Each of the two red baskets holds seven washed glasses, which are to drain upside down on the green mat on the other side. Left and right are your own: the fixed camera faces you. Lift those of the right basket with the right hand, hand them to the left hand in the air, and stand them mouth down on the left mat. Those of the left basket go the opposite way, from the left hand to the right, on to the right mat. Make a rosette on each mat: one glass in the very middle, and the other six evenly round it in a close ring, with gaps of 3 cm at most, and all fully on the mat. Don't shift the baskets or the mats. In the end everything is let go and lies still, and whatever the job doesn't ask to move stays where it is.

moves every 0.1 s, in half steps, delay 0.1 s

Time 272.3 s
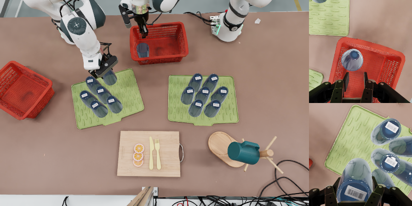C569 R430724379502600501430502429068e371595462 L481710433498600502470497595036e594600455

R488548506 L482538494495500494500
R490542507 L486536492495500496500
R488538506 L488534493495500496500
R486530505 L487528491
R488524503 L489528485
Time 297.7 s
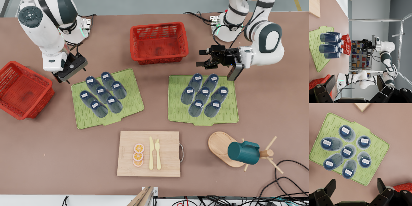C569 R405693359497600498428497431090e363593468 L543678369400504501496400499090e623594455

R474478533505494494500
R478482533505494494500
R480482535505494494500
R480482535505494494500
R480482535505494494500
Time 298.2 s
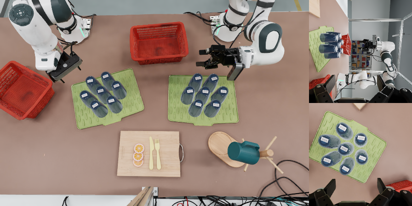C569 R400691359497600498428497431090e362593470 L543678369400504501496400500090e623594455

R481482533505494494500
R485484534504494495500
R491488533504494495500
R495490534504494495500
R495492534504494495500
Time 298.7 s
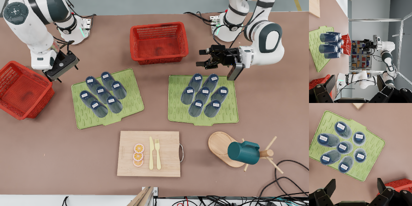C569 R398689359497600498428497431090e361593471 L543678369400504501496400500090e623594456

R495492534504494495500
R495492534504494495500
R496492529504494495500
R502492521504496495500
R506496512502498494500
R509500504
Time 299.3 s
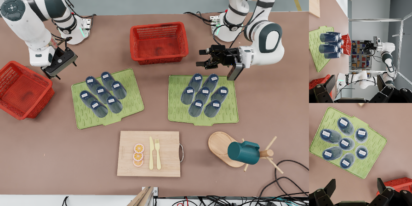C569 R396688363498600500430499429090e360593474 L543678369400503501496400500090e623594456

R508504499
R505504496
R506504495
R505502494
R503502492
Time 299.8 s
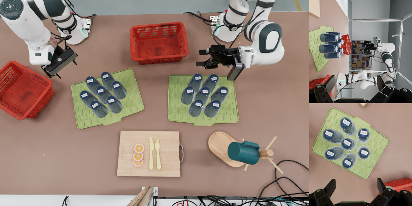C569 R397688364500600500430500429090e359592475 L543678369400503501496400500090e623594456

R500502493
R500502493
R500502493
R503502492
R503502492
R502502494
R502502494
R501502496
R501502496
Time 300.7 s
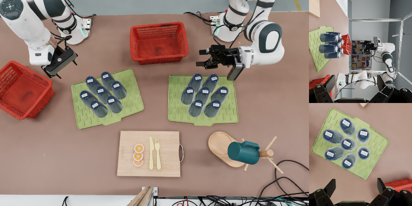C569 R397688364500600500430500429090e359593475 L543678369400503501496400500090e623594456

R502500497
hold
R502498497
hold
hold
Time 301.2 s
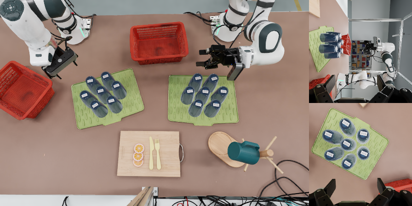C569 R397688363500600500430500429090e359593474 L543678369400503501496400500090e623594456

hold
hold
hold
hold
hold
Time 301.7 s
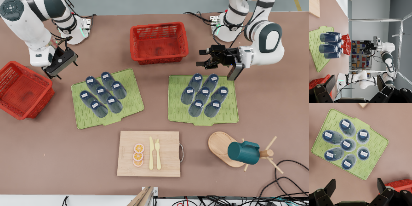C569 R397688363500600500430500429090e360593474 L543678369400503501497400500090e623594456

hold
hold
hold
hold
hold
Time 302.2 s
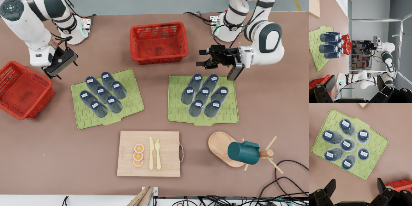C569 R397688363500600500430500429090e360593474 L543678369400503501497400500090e623594456

hold
hold
hold
hold
hold
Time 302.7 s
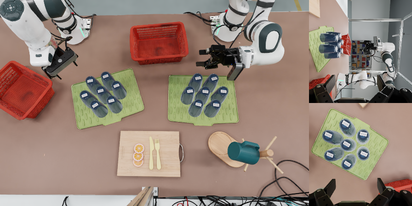C569 R397688363500600500430500429090e360593474 L543678369400503501497400500090e623594456

done
